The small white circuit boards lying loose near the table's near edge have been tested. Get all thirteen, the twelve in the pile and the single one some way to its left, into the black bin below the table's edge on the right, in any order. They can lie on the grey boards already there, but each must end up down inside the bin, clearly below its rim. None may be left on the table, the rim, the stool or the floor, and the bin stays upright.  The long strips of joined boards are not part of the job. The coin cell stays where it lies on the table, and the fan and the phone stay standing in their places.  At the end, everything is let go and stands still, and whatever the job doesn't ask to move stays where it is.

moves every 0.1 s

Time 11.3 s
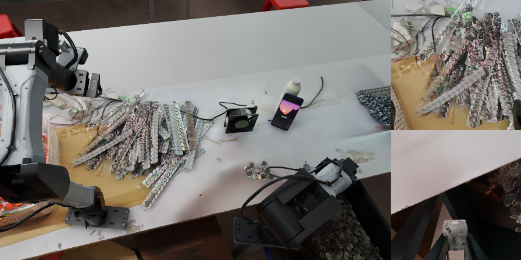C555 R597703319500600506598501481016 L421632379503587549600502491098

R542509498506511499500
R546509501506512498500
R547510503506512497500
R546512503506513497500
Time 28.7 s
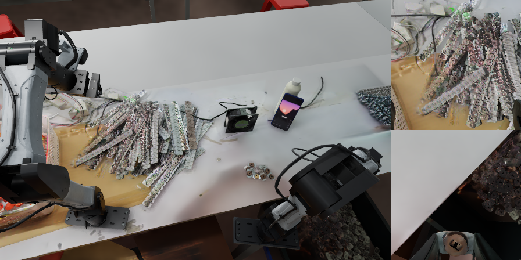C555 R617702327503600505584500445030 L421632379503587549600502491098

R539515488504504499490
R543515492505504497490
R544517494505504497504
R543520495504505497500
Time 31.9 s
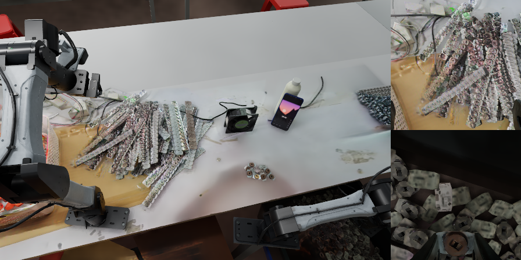C555 R680763317523597512553498415030 L421632379503587549600502491098

R497522502502502500490
R495520502502502501515
R496518502502502501516
R497515502502502501512
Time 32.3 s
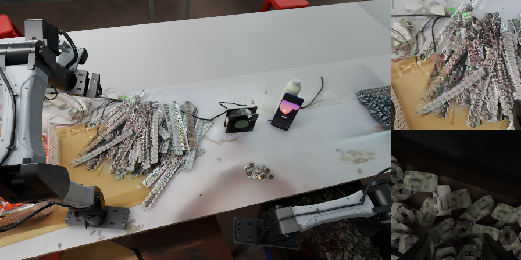C555 R680765317523596513553498415043 L421632379503587549600502491098

R496514502
R494514501
R493515501
R493513501
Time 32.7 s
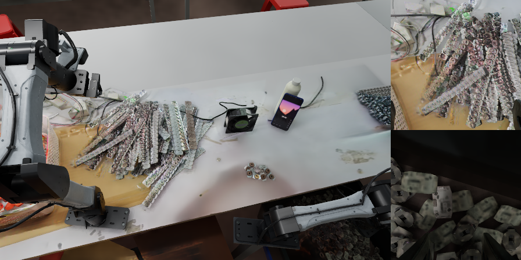C555 R679767317522597513552500414044 L421632379503587549600502491098

R496508501
R500502501
R502499501
hold
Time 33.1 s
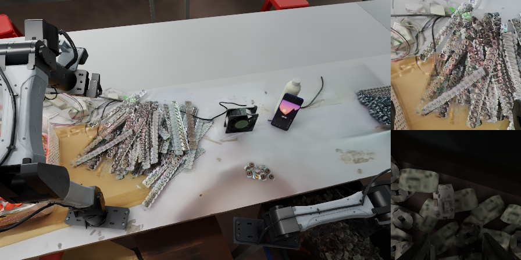C555 R679769317523596514551500414044 L421632379503587549600502491098

hold
hold
R496490499500500500489
R494480498499500501489
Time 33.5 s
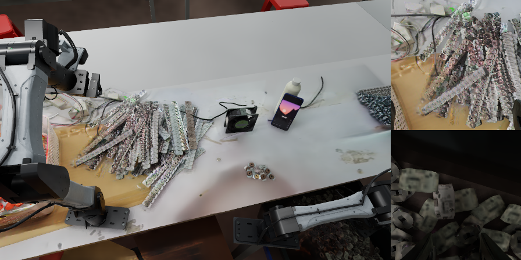C555 R678769317522597514551501414037 L421632379503587549600502491098

R487463497499500502494
R489444498498500501500
R488426498498500500500
R485422498498500500500
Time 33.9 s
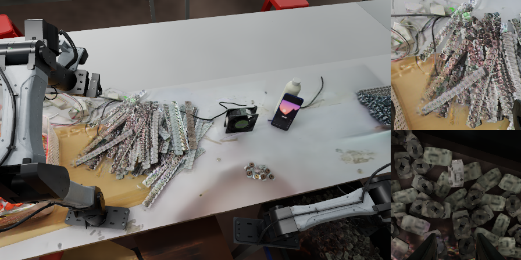C555 R672755316520597513551502414034 L421632379503587549600502491098

R472426495497497502500
R461433495495494504500
R453441496494486506500
R451445497494479505500
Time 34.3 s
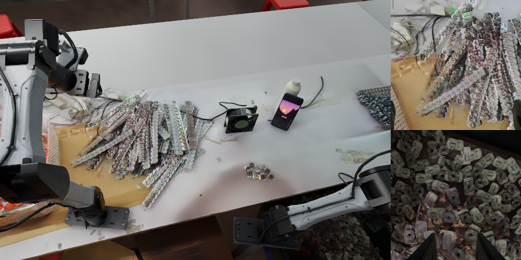C555 R663735316517598513555501417034 L421632379503587549600502491098

R451452498494474505500
R450457499494471505500
R451463501495470505500
R450467502495469504500
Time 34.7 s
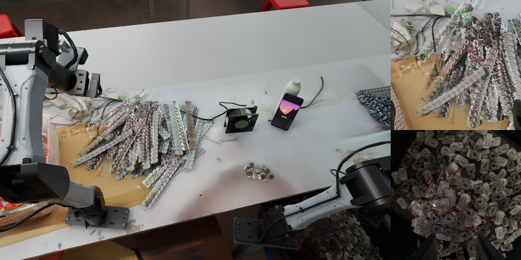C555 R651722316512598512573500432034 L421632379503587549600502491098

R449470503496469504500
R449472503496469504500
R450474505496468504500
R450475505496468504500
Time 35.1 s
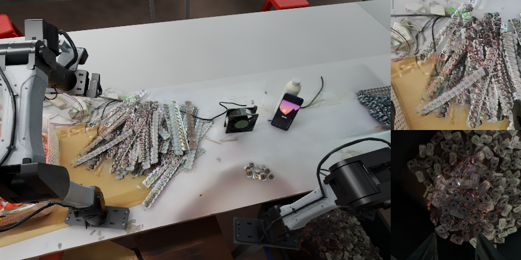C555 R639714318508599512589498455034 L421632379503587549600502491098

R449478505496468504500
R448480504496469504500
R448482504496469503500
R448483504495469503500
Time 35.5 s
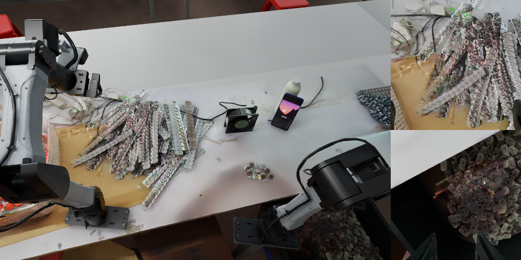C555 R627708322504599512598498483034 L421632379503587549600502491098

R448484505495469503500
R449486505494470502500
R449488504494471502500
R449489504493471502500
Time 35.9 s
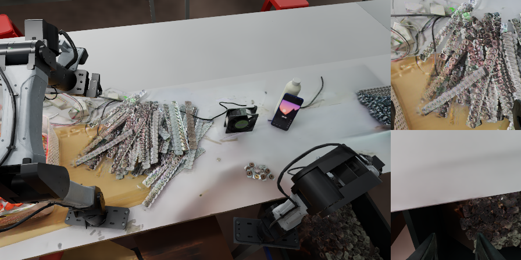C555 R614704328501599511599498512034 L421632379503587549600502491098

R450491505493472501500
R451492507493472501500
R451494507492474500500
R454495508492475500500
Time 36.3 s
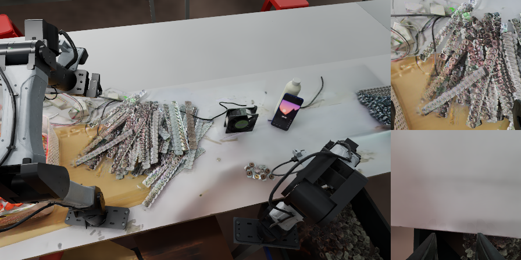C555 R602702334499600508593498538034 L421632379503587549600502491098

R455496508492477499500
R460497506493481499500
R472497500494488498500
R478496498495492498500
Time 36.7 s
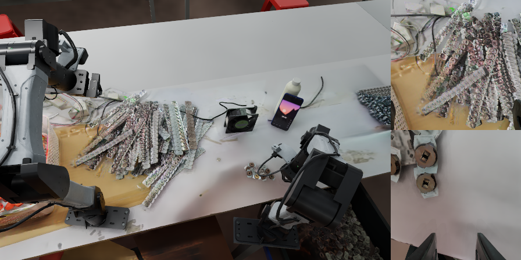C555 R589702341498600504580499560034 L421632379503587549600502491098

R481496498495493498500
R480496500496493498500
R484496499496494498500
R490496498496496498500
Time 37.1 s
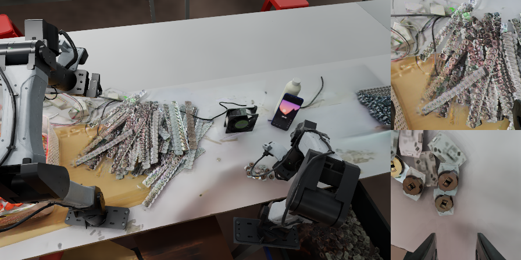C555 R582702344498600502574499567034 L421632379503587549600502491098

R493496497496497498500
R494496497496497498500
R493496497497497498500
R492496497497497498500
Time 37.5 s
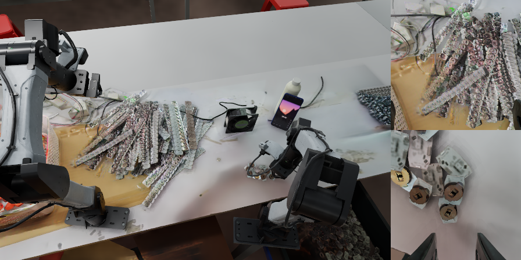C555 R580702345499600502572500569034 L421632379503587549600502491098

R492496498497497498500
R495496497497498498500
R498496496497499498500
R499496495497499498500
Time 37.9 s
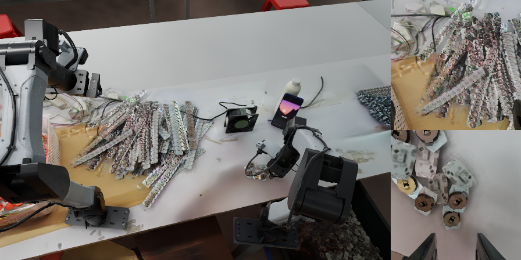C555 R578702346499600502571499570034 L421632379503587549600502491098

R499496495497499498500
R500496495497499498500
R500497494497499498500
R500497494497499498500
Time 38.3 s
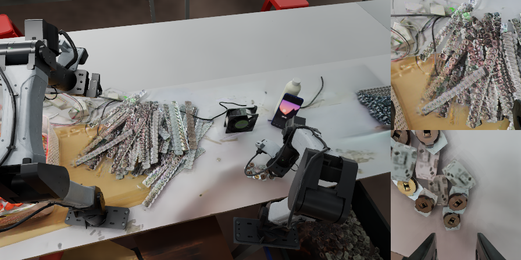C555 R578702346499600501571499571034 L421632379503587549600502491098

R500497494497499498500
R501497494497499498500
R501497496
R501498497
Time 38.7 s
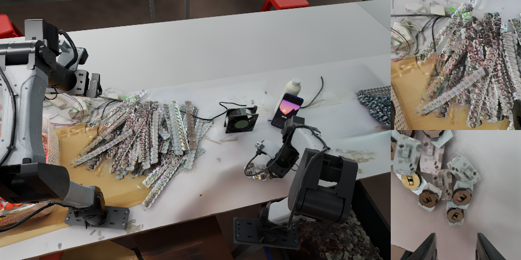C555 R578701345501600499570500571034 L421632379503587549600502491098

hold
hold
hold
hold
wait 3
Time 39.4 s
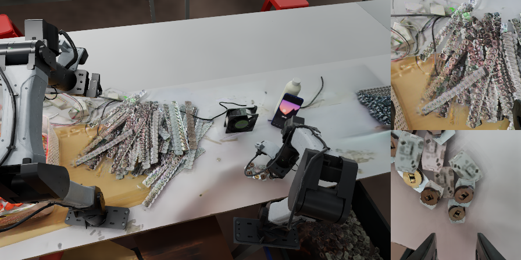C555 R578701345501600498570501571034 L421632379503587549600502491098

hold
hold
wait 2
R500509500501498500500
R500518500501496500500
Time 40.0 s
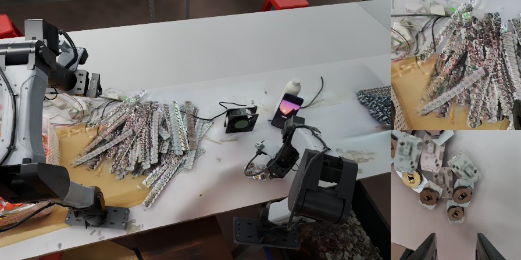C555 R578701345502600499570500571034 L421632379503587549600502491098

R499523499500496500500
R499525497499495501500
R499520498499496501500
R500514499499497501500
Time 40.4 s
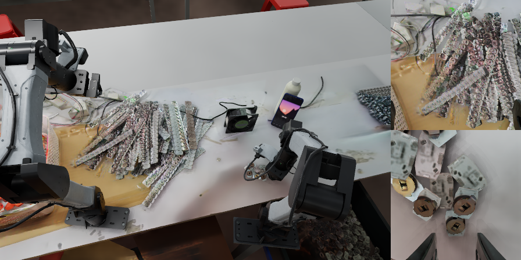C555 R578706345502600500568499573034 L421632379503587549600502491098

R499510498
R499509497
R499509496
R499509495
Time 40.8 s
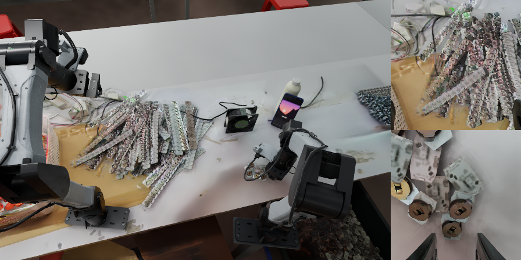C555 R578707345502600500567498574034 L421632379503587549600502491098

R498511495
R498511497
R499510499
R500509501
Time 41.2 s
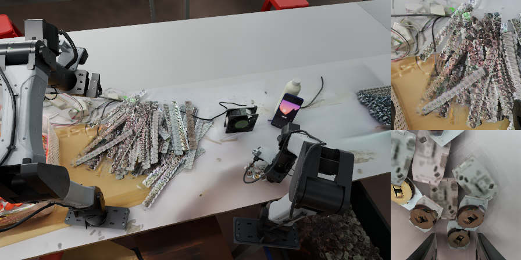C555 R578710344501600498567501575034 L421632379503587549600502491098

R500506501501500500477
R499504501501500500477
R499504499500500501487
R499504497499501501495
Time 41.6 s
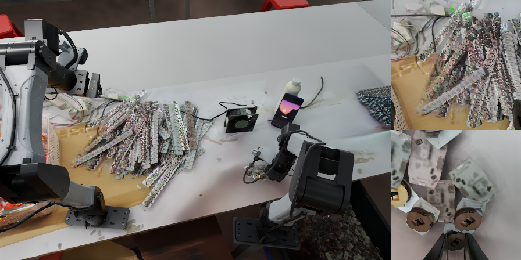C555 R578710345502600499566500575016 L421632379503587549600502491098

R499504497499500501495
R498504497499500501495
R498497497499500501505
R499490497
R500480498
R502471498
R507468500
R510471498
